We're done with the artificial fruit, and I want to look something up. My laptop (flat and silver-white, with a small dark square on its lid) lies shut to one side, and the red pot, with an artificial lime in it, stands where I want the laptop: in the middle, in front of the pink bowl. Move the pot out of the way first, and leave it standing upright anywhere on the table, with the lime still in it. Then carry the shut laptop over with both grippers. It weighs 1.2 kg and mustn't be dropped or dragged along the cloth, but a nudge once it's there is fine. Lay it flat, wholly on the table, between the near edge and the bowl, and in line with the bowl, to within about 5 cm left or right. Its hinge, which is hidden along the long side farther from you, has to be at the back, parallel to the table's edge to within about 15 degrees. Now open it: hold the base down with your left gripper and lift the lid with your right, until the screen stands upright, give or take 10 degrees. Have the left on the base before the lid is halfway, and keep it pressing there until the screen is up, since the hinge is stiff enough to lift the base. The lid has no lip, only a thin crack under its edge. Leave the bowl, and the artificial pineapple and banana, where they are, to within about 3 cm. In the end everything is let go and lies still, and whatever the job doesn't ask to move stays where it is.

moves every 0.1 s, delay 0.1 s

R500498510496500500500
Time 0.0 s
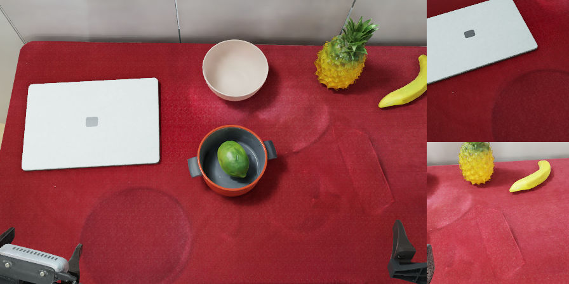C569 R581676283504547588600499497100 L434679277512559580597508479100

R499497519492499500500
R499495532488499500487
R498491540487498499487
R499490533491499499493
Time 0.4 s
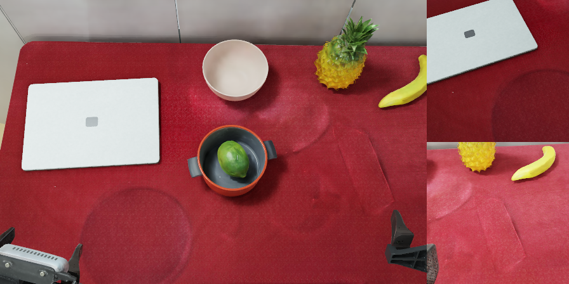C569 R581677289503558582600498498091 L434679277512559580597508479100

R497493535491498499489
R495497538490497499490
R494498536490497500495
R487500536491494500494
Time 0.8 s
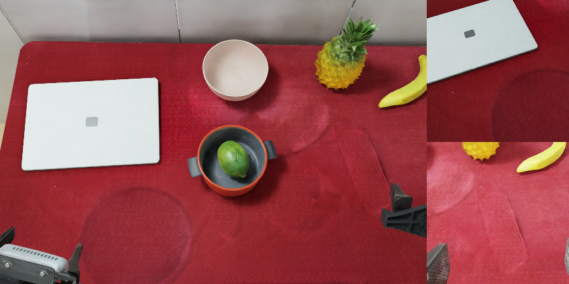C569 R579677300500569572600497502078 L434679277512559580597508479100

R482502536492492499494
R483502529494492499500
R478502526495490499494
R473504525495488499494
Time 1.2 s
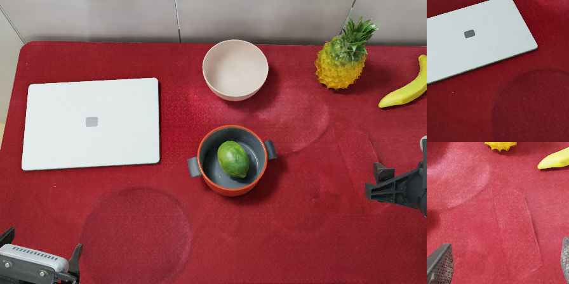C569 R573679309495577564599498511071 L434679277512559580597508479100

R473503522496489499500
R469505519496488499494
R464506518496487499495
R466506517496488500500
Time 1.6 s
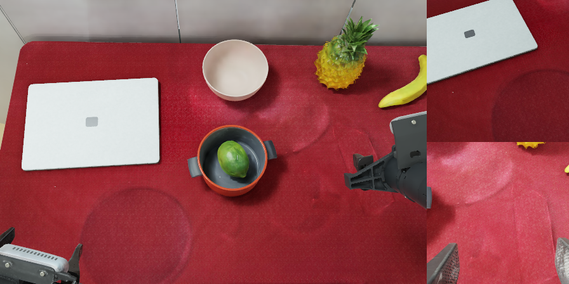C569 R564682315488581557597497524064 L434679277512559580597508479100

R464507515496488500494
R461508513496487499494
R461509511496487499500
R460509509496487499493
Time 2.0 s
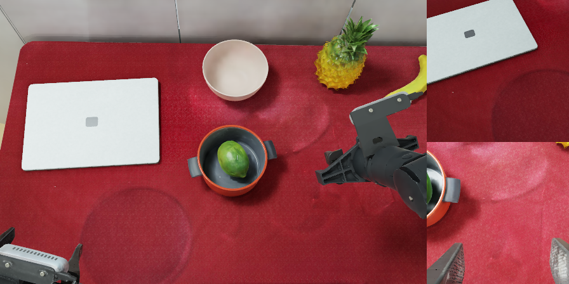C569 R552686318482586548592498538057 L434679277512559580597508479100

R459511507496487499493
R458511506497486499500
R458512503497487499493
R457513501497487499493
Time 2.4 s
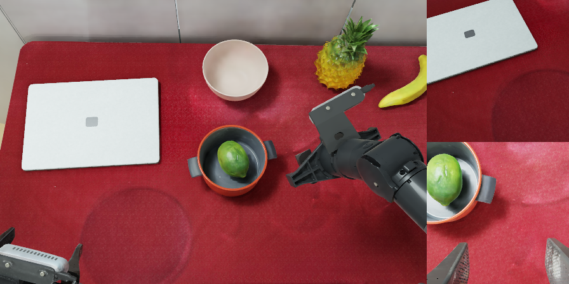C569 R539691318477589540586499552049 L434679277512559580597508479100

R456514499497487498500
R469509500498491499500
R470510498498491499490
R467513496498490499490
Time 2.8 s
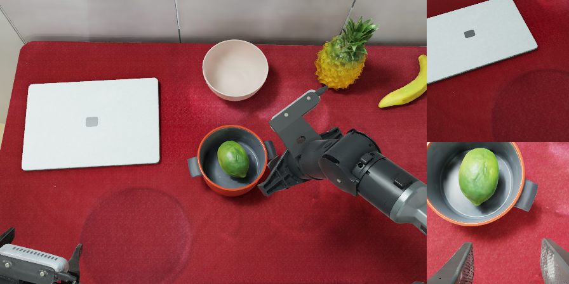C569 R528696316475591532578499563042 L434679277512559580597508479100

R461516494497488499495
R468512496498490499500
R470513495499491499500
R471515494499491499500
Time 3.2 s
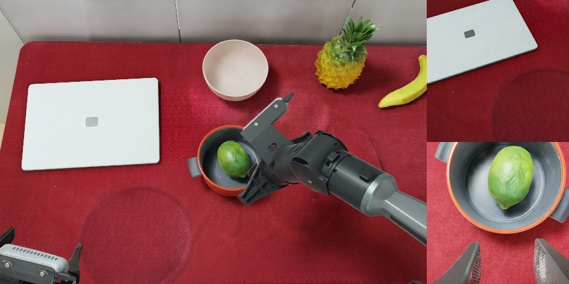C569 R518701313474593525571500571035 L434679277512559580597508479100

R471516494499491499500
R475514496499492499500
R482508498500495500500
R485506499500496500500
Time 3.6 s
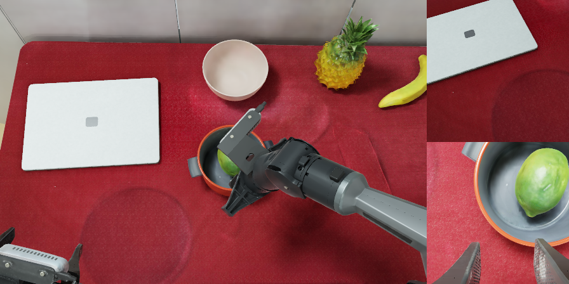C569 R511707310475594521564500577035 L434679277512559580597508479100

R486506500500496500500
R487507501500496500500
R488507501500497501500
R489506501500497501500
